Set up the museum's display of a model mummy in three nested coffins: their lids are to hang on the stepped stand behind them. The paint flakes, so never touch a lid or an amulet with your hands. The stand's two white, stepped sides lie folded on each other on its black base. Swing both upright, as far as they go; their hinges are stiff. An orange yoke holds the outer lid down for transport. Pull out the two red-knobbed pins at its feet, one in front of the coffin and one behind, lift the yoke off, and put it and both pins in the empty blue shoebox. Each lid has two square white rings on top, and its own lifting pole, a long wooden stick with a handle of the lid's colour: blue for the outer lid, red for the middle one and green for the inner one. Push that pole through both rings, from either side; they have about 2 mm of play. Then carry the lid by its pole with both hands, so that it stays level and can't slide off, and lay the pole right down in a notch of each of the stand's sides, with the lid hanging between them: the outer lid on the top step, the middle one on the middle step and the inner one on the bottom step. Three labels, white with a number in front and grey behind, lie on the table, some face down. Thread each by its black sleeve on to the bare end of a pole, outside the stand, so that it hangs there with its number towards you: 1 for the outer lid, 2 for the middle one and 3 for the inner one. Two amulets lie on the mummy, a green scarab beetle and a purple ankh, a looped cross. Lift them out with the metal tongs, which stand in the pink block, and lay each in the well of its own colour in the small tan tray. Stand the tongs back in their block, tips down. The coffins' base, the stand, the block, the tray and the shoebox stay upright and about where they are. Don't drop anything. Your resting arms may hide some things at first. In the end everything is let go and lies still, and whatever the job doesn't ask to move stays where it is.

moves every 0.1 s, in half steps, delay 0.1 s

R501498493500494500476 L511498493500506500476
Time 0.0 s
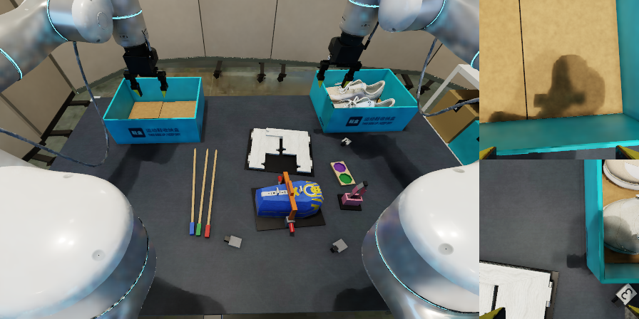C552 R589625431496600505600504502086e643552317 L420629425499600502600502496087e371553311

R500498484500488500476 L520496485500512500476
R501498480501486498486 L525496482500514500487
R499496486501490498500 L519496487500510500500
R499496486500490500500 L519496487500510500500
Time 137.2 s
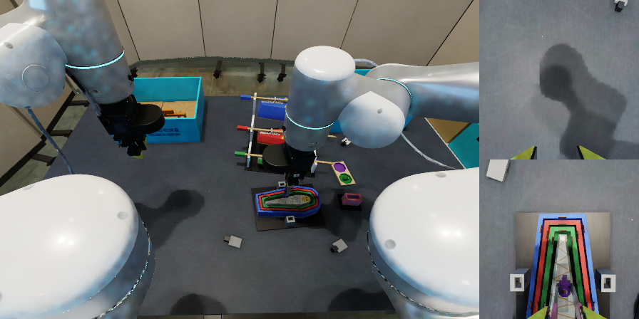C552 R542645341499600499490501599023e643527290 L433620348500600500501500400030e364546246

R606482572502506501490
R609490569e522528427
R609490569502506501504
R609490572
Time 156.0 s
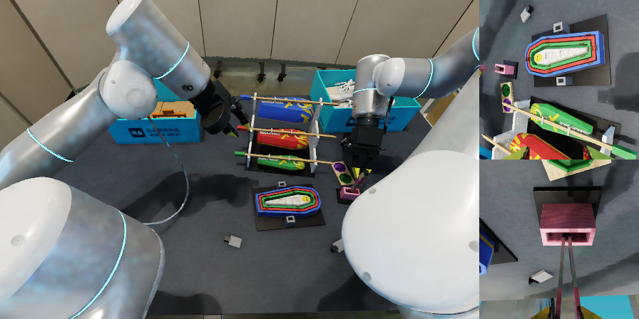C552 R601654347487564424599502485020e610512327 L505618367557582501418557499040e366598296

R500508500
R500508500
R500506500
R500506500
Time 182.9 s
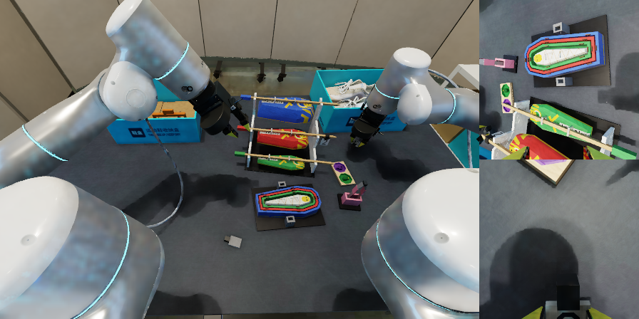C552 R627675406499600499430500571029e652554294 L505618367558582501418558499040e365593295

R488364451500522513490
R475366448500526516490
R464368449499528517490e493454408
R429390441495530525490e495474415
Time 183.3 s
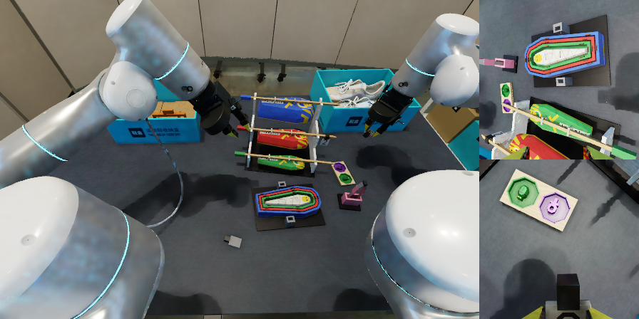C552 R625649396489599499445495583029e651540278 L505618367558582501418558499040e365593295

R404404444496534530490
R382436441493532533490
R371458440490530534490
R360474441488528534490
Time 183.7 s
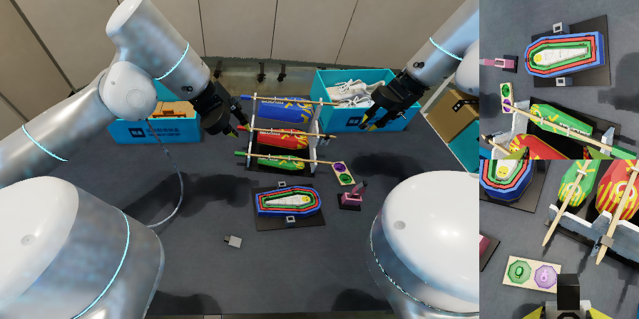C552 R607632385468595500471490595029e651538263 L505618367558582501418558499040e365593295

R357478441486526535490
R354482444485522537490e517556467
R354488444485520537490e517568473
R352490453491512536490
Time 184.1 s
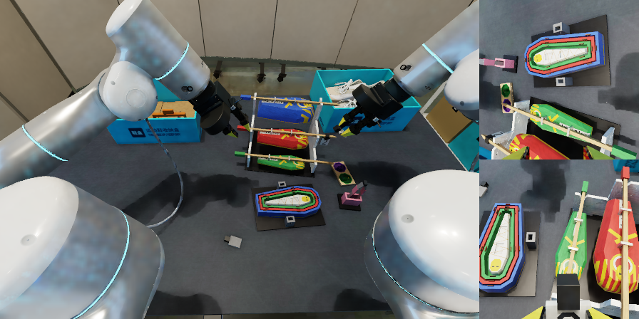C552 R580628375445584500494496600029e653545257 L505618367558582501418558499040e365593295

R351494454492506535490
R347502456495502535490
R346506460498498534490
R349506463497496529490e515606541
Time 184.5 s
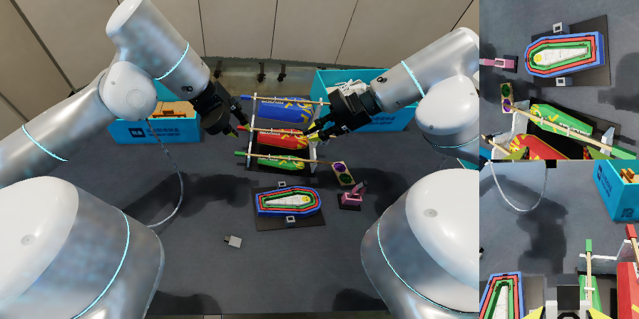C552 R552627369427568502502499600029e656559257 L505618367558582501418558499040e365593295

R358502468498496524490e511602556
R396494481500494516490
R432494488499496507490
R470496499
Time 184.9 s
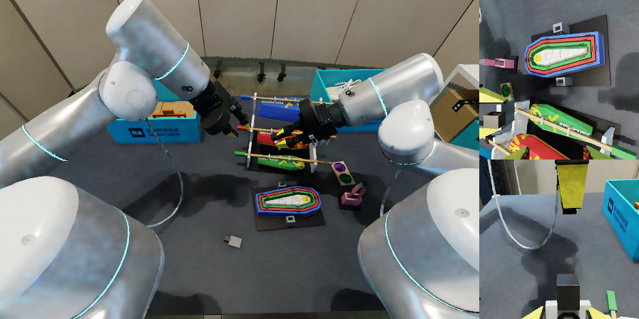C552 R529627364418558500500500600029e658574265 L505618367558582501418558499040e365593295

R485500496
R496500499
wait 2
L519496495501500506500
L539490493500502510500
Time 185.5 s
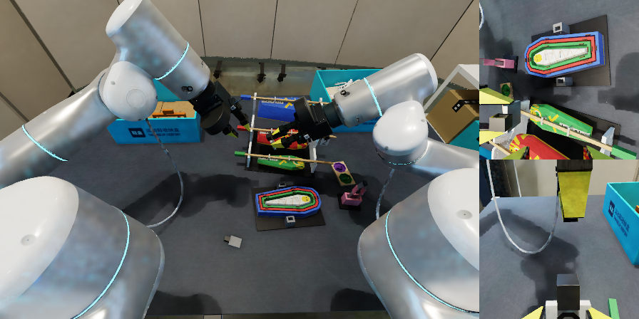C552 R526627364418557500500500600029e658575268 L505618367557582501418557498040e365592297

L567482485503506515500
L582478485503506518500
L573494488501506514500
L556510495501506508500
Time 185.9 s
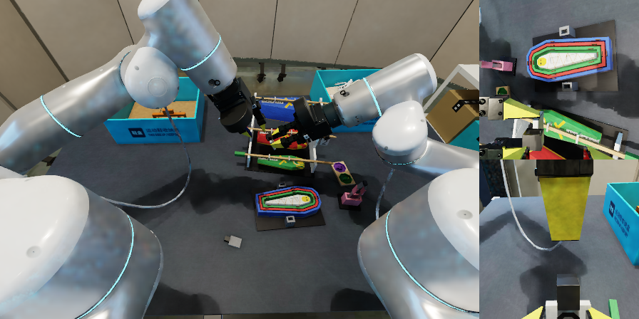C552 R526627364418557500500500600029e658575268 L517615364549587501413549499040e370583312

L533528501
L523532501
L514530499
L511520499
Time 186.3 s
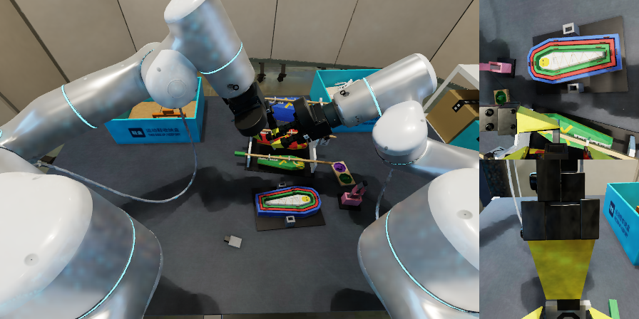C552 R526627364418557500500500600029e658575268 L523620364546589500411546500040e375581321

L506510499
L504504501
L504502501500500500460
L502502501500500500460
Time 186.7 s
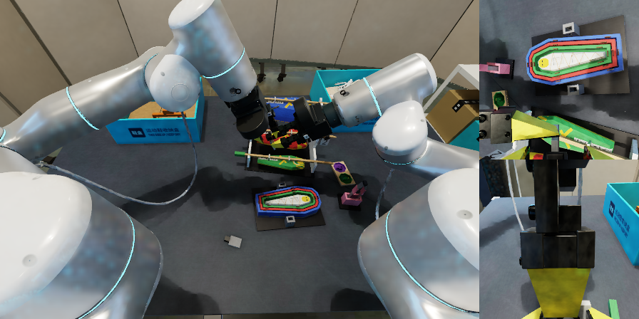C552 R526627364418557500500500600029e658575268 L524622364546589500411546500033e375581322

L502500501500500500474
L502500501500500500484
L502500501500500500485
L502500501500500500485
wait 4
R500500497500500500519
R500500497500500500519
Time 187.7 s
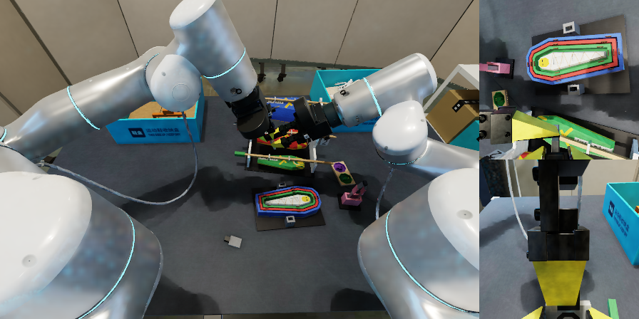C552 R526627364418557500500500600030e658575268 L524622364546589500411546500017e375581322

R500500497498500499516
hold
hold
hold
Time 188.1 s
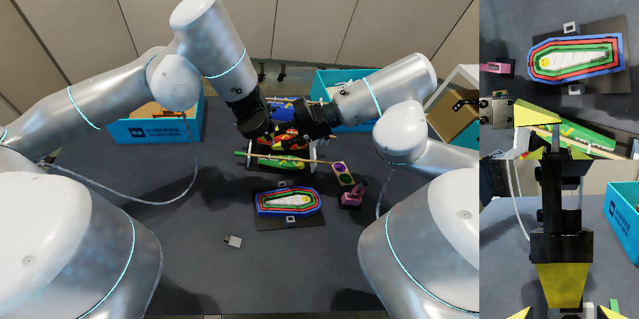C552 R526627364418558500500500600047e658574267 L524622364546589500411546500017e375581322

hold
R530484501501500498500
R558468499501500496500
R606472497501502483500 L499478502504506501490
R634484486501502470500 L499456502507514504490
R648488485504504464500 L556478510519540511490
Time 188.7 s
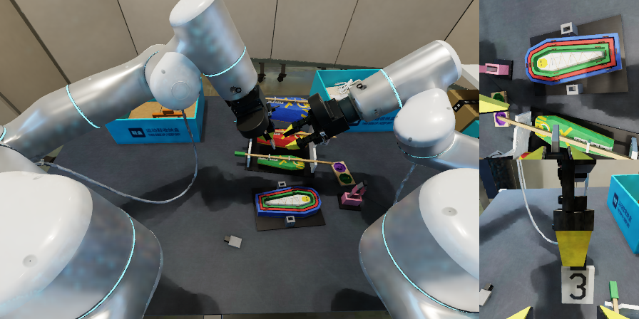C552 R540623361423564497498501600047e657566257 L524620364545589499411545504017e377580325

R648490485504504464500e468428406 L611516517530562520490
R646492483501504464500e467440418 L640542512529572524490
R648492485502504463500 L643546512525574523490
R649490486502504463500 L641546518521572522490
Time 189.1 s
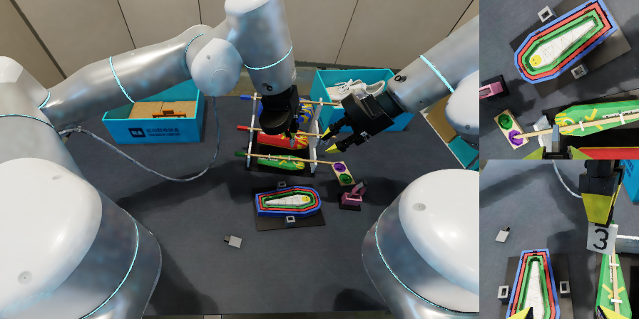C552 R568622356441581498498501600047e651550240 L543623367533594500418528550017e396572344

R649490483502504463500 L641546518518572522490
R650492482502504463500 L642546519515574523490
R649492480501504464500 L642544519513574521490
R647492479502504466500 L643544522509572520490
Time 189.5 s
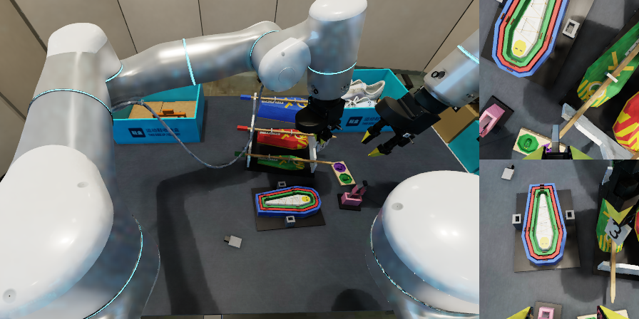C552 R596622351464593499498501600047e642539229 L570632369517599499456508589017e430566362

R647492479502504466500 L643548522508570522490
R645492475501504464500 L628572521503560518490
R644492474501504464500 L614592516501552514490
R613494479500504474500 L560620516501526511490
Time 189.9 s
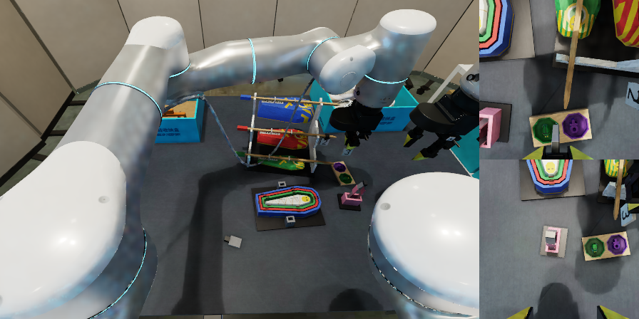C552 R625620347489599500498500600047e636533222 L595644372503600499506501600017e463565366

R581496484500504482500 L518634510501504506490
R542500490499502492500e484476497 L480610509
R514500496e485472503 L461578509
R504502495 L471538507
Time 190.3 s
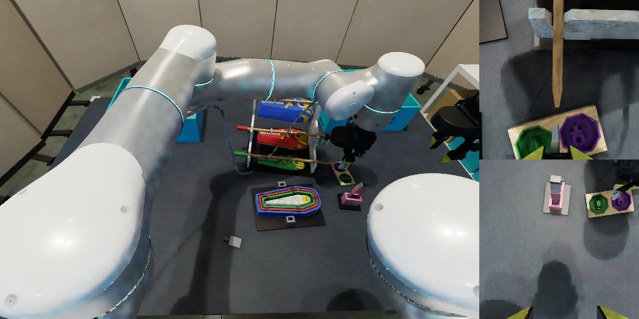C552 R639619345500600501499499600047e632529219 L599666374499600500513500599017e474568365

R501506496 L476522504
L487510500
Re495488503 L494504498
Re495488503
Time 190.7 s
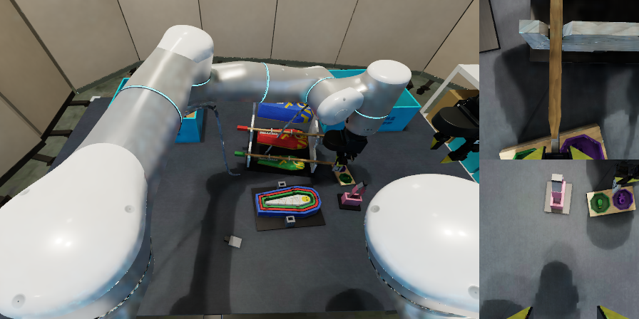C552 R639620345500600500499500600047e631528220 L595670374499600500512500599017e472569365

hold
hold
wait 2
L494500501
L490500502
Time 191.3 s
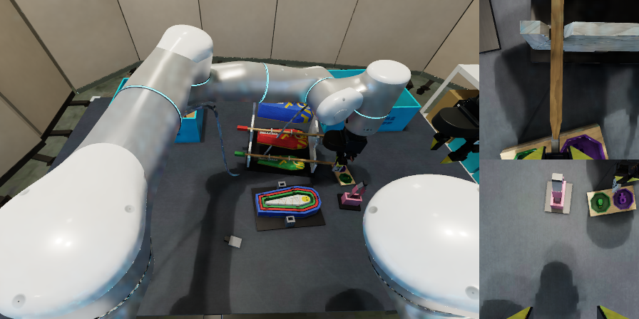C552 R639620344500600500500500600047e631526220 L595670374499600500512501599017e471568365

L483500504
L479500503
L479500503
L480500502
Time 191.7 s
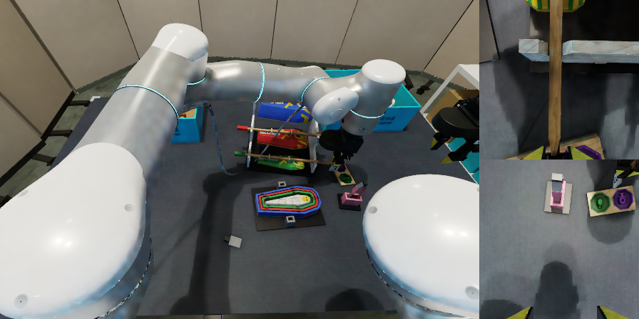C552 R639620344500600500500500600047e631526220 L592670375499600500512501599017e469568366

L482498500
L482498500
L480500502
L479498503
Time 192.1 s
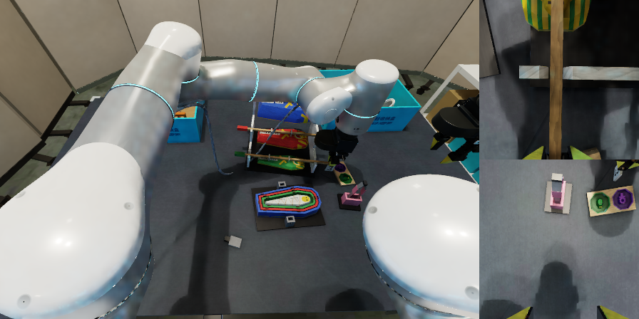C552 R639620344500600500500500600047e630526220 L588670375499600500512501599017e465567366

L473498504
L471498504
L475498502
L482498500
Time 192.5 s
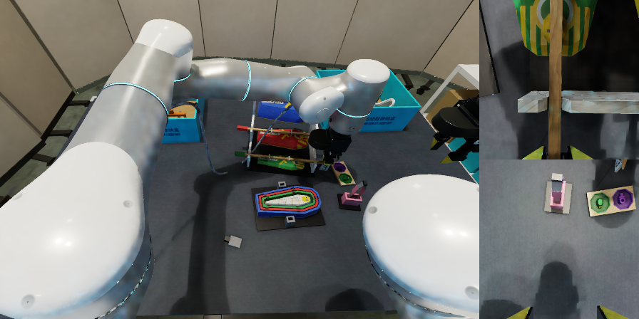C552 R639620344500600500500500600047e630526220 L583670376499600500512501599017e461566366

L493496499
hold
L503496500
hold
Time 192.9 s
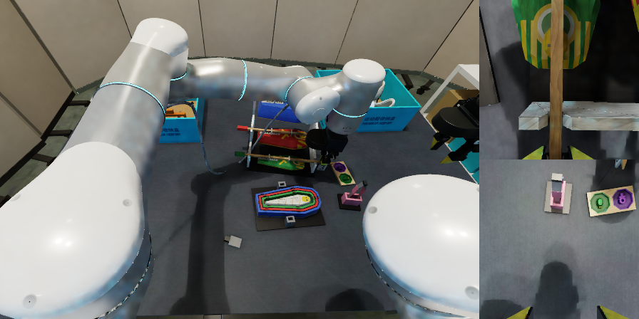C552 R639620344500600500500500600047e630526220 L581670376499600500512501599017e459566366

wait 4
L500500500500500500525
L500500500500500500525
L500500500500500500519
hold
hold
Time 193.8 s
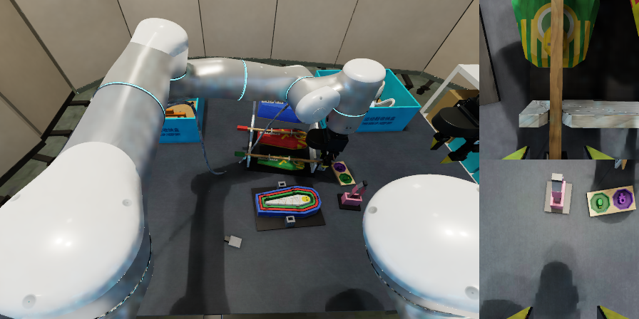C552 R639620344500600500500500600047e630526220 L581670376499600500512501599040e459566366

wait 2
L500466500
L500432500
L509384502500500497508
Re486474507 L509360502501500496508
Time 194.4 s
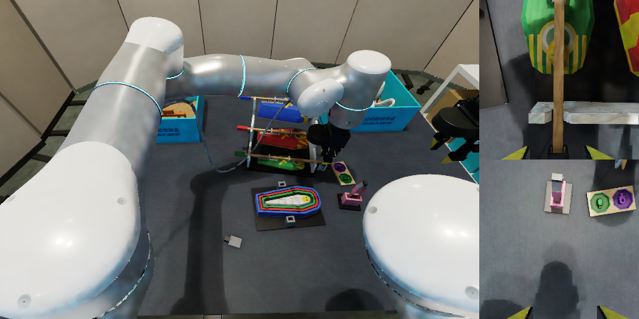C552 R639620344500600500500500600047e630526220 L580662376497600499513501599041e456565366

R464500509501484506493e490474512 L482368478501502493500
R429502511500470510493 L450392451
R383504522502454517495 L412442424501506498500
R354500532505442522500 L398474410501508498500
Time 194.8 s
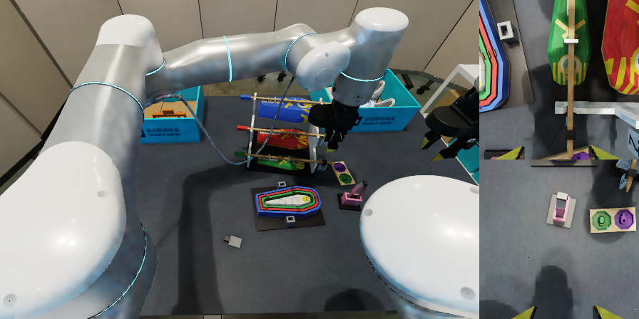C552 R630620346495600500485499599040e630524222 L574640370500600499513501599047e445564365

R341498535508438525500 L387496401502508501500
R341498535511438525500 L383502400502508501500
R343498533514440524500 L387512398500508500500
R341498532515440526500 L387522401500506500500
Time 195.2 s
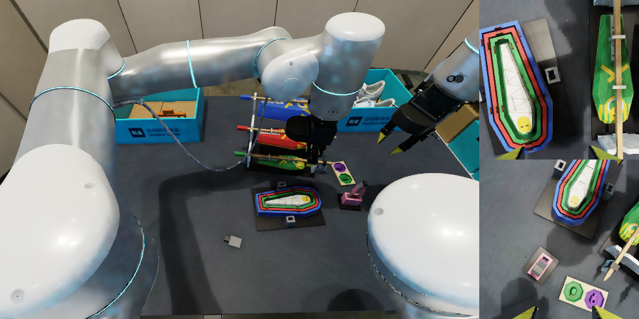C552 R601619353478598500445488583040e638530230 L553638352500600499517501599047e424564360

R341498532518440525500 L387542404500506500500
R341498532521442525500 L392552405500508500500
R340496531522442526500 L392568405500506503500
R341496529524442525500 L396574409499506502500
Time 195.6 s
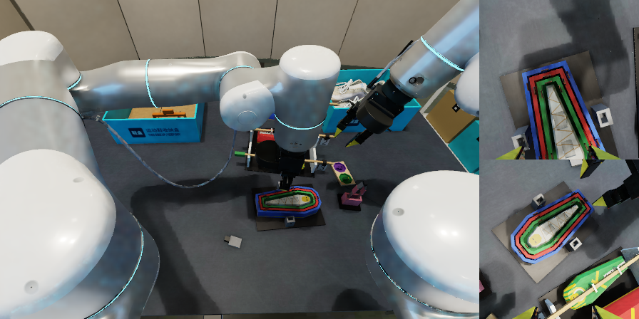C552 R571619360462593501420467551040e649541244 L533645336501600500521500598047e404566350

R342496530526444525500 L396578409499506502500
R342496530528446526500e537614627 L395582410
R376496522522460521500e523602604 L396582406497506503500
R409494518517472517500 L394580405496506505500
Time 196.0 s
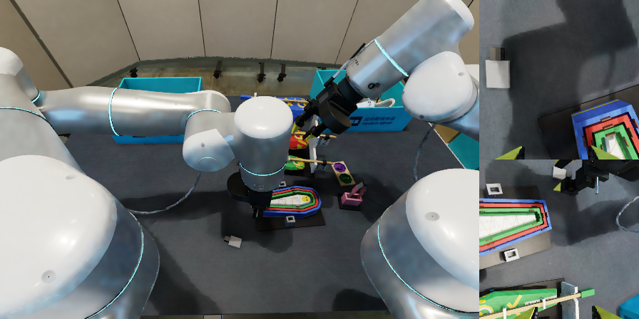C552 R541619366448585499415448511040e657558265 L514660320502600502524498597047e388566338

R459494512511486509500 L416562423
R483498504 L436546439496502502500e467476455
L467524470e487480479
L480512486
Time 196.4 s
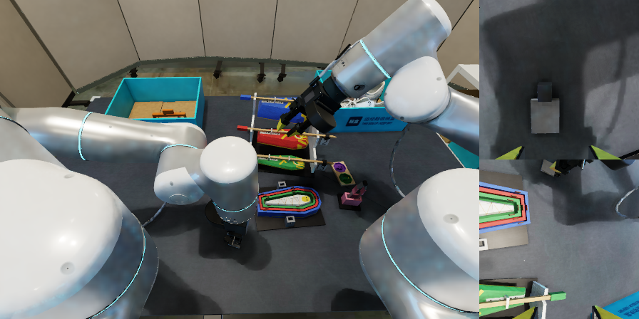C552 R533618367443582500418443499040e658566274 L501671308501600500527499596047e379563327

hold
hold
hold
hold
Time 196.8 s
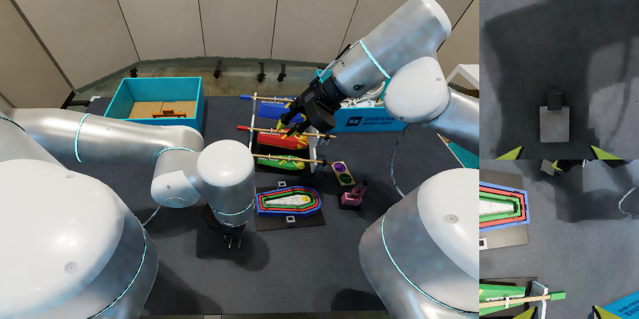C552 R533619368443582500418443499040e658566274 L500671307501600500527500596047e379562326

hold
L493520502
L487540503
L485554503
L489560501
L492546501e518512525
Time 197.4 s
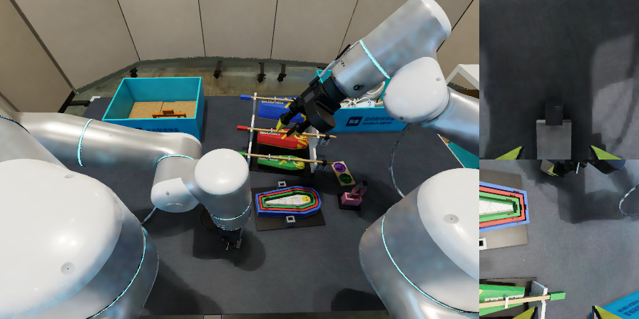C552 R533619368443582500418443499040e658566274 L498679308501600500527499596047e379564327

L494532498e518504522
L497516500
L499508502
L502502501500498500460
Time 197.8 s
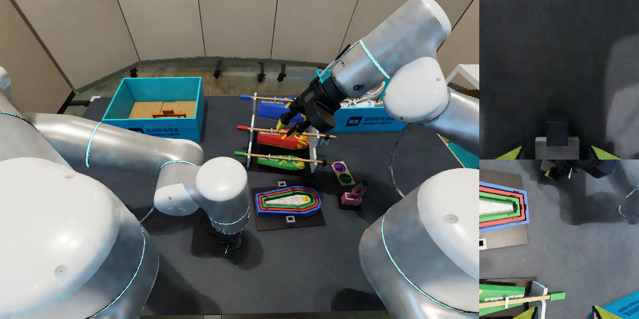C552 R533619368443582500418443499040e658566274 L497684307500600500527500596047e381565330

L502500501500498500460
L502500501500500500467
L502500501500500500472
L502500501500500500472
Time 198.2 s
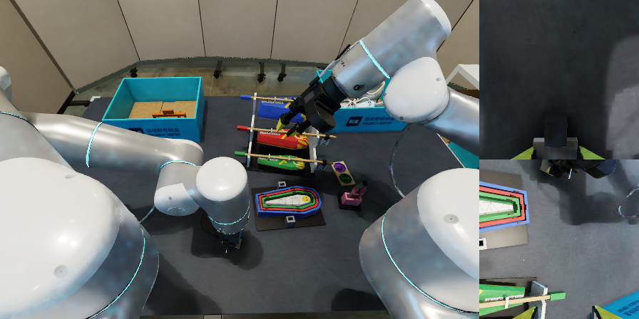C552 R533619368443582500418443499040e658566274 L497684307500600500526500596029e381564329

L502500501500500500472
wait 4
L500466503500494500490
L501434508500488497490
L507426526500460487490
L505438541499432479490
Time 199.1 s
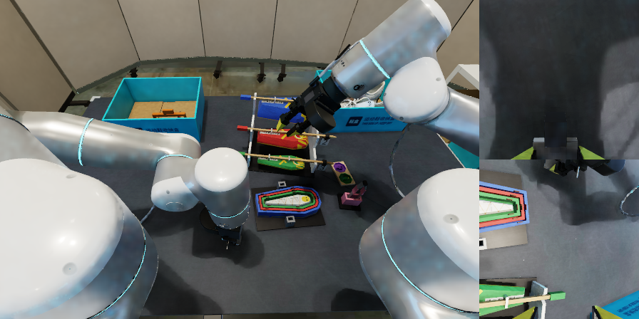C552 R533619368443582500418443499040e658566274 L497677309502600499518501598029e378562324

L503452547495422478490e437498388
L503458547492422478490e451504400
L502462548489426478490
L502462548487424479490
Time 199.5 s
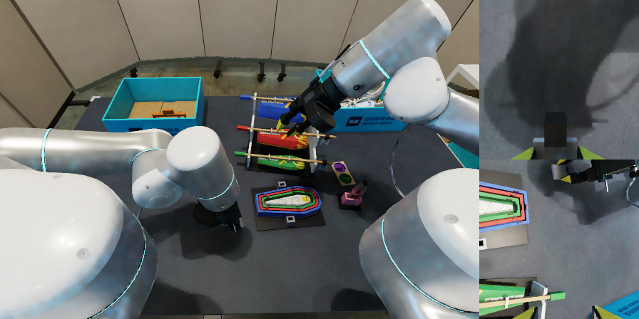C552 R533619368443582500418443499040e658566274 L499667317518598499465507593029e367563305

L502462548481424479490
L502460551479426478490
L499462554479426478490e484524432
L501462552477428478490e489522441
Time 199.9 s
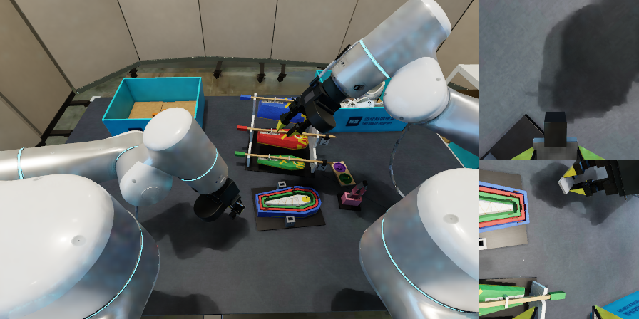C552 R533619368443582500418443499040e658566274 L500659326533594499424527559029e361570288

L500464550473430480490
L501462552469430477490
L502462554467434478490
L499464554465434479490
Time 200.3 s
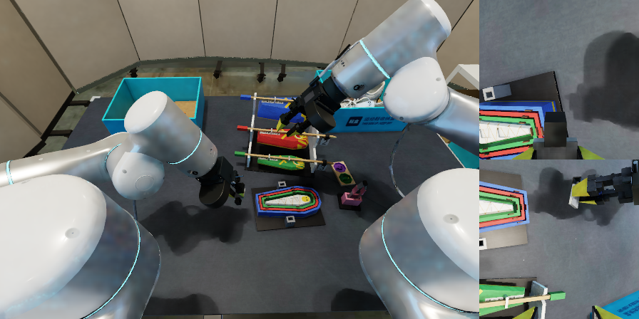C552 R533619368443582500418443499040e658566274 L502651335548588499412548507029e360575279

L499464554463436479490
L501462552460436480490
L499462554457438480490
L501462552457442477490
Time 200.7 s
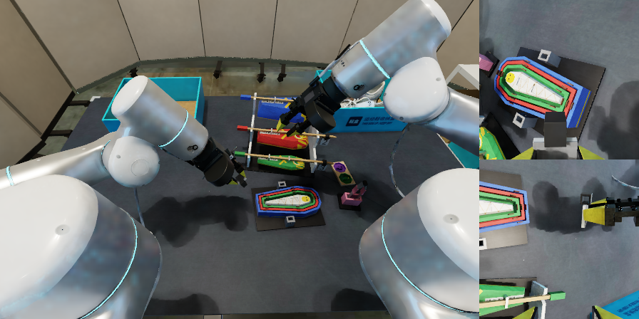C552 R533619368443582500418443499040e658566274 L503644345560580499430553452029e359581276

L499464554454444477490
L498466553450444479490
L499464554448446481490
L502464551447450479490
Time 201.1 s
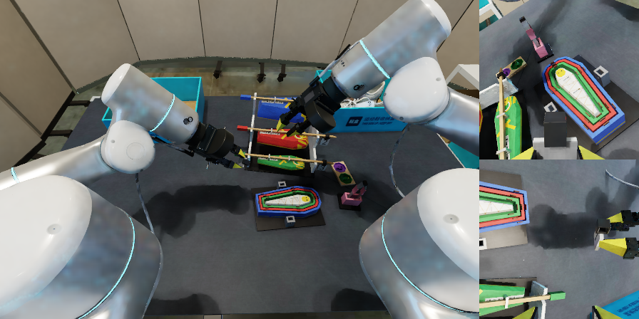C552 R533619368443582500418443499040e658566274 L503636354572569500467535412029e360586276

L516460550447454479490
L530458548448458481490
L540468528473478488490e510522547
L541482510495496496490e511518543
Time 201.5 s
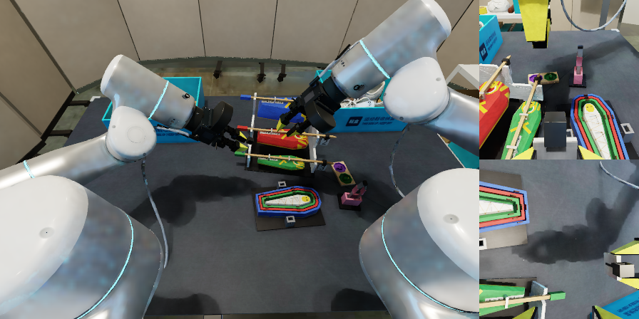C552 R533619368443582500418443499040e658566274 L507628363581558501501501400029e361588282

L526490500
L510496500
hold
hold
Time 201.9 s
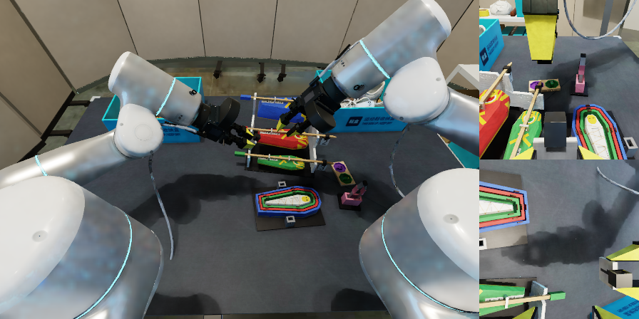C552 R533619368443582500418443499040e658565275 L511626364582558501501500400029e362590287

R481496495499500494500
R462490489500500490500
R436480480503496484500
R421476476503496481500
R428494480503494484500
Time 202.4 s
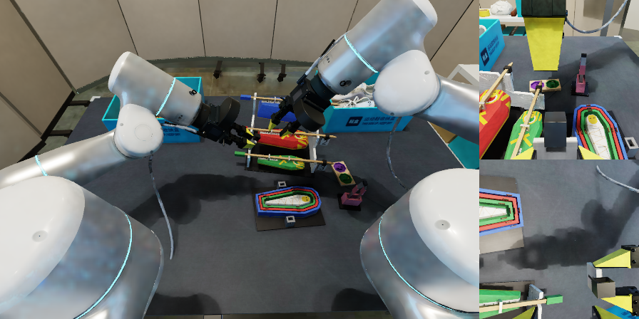C552 R525617366449586500414449502040e656559282 L511626364582558501501500400029e362590287

R447512485503494490500
R470526493e491508542
R478532495e496520530
R484526497
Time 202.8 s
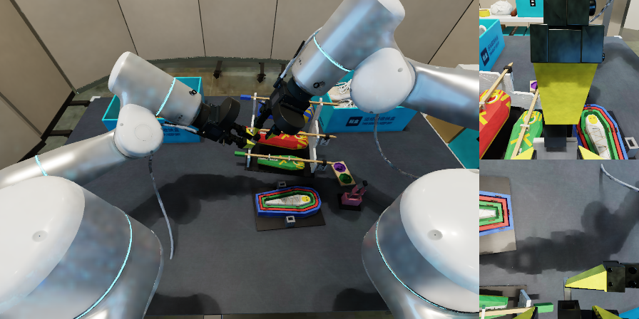C552 R515619364455589500411455499040e652552294 L511626364582558501501500400029e362590287

R490518500
R496508499
hold
R500500500500500500460
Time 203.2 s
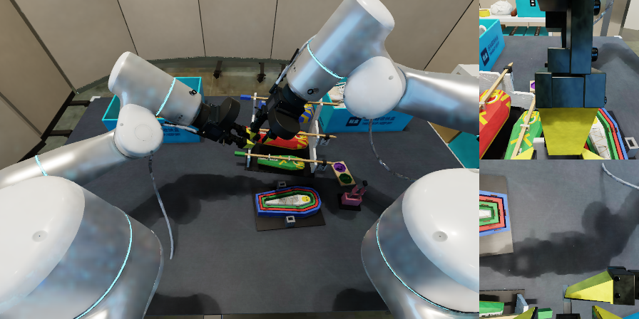C552 R514622363455589500411455499040e652554297 L511626364582558501501500400029e362590287

R500500500500500500460
R500500500500500500475
R500500500500500500484
R500500500500500500484
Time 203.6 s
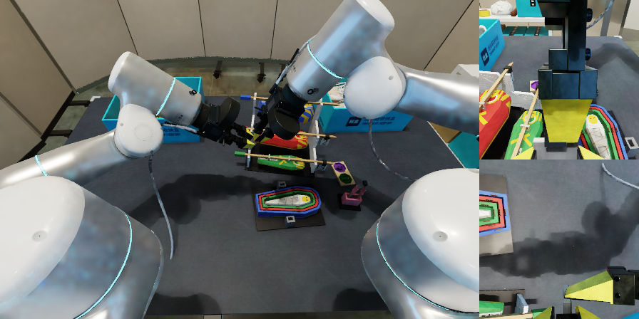C552 R514622363455589500411455499016e652554297 L511626364582558501501500400029e362590287

R500500500500500500484
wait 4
L500500500500500500520
L500500500500500500520
L500500500500500500517
hold
hold
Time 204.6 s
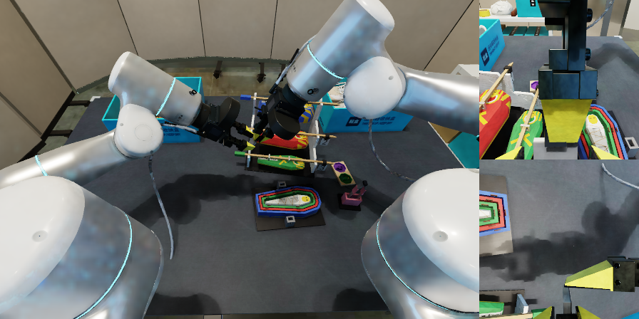C552 R514622363455589500411455499016e652554297 L511626364582558501501500400048e362590286

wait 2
R522472505498504499490 L471484497500500503500
R542446512496508499490 L441466496499500507500
R587446549489534491490 L402470484500498528500
R621466574478556482490 L379482470502498548500
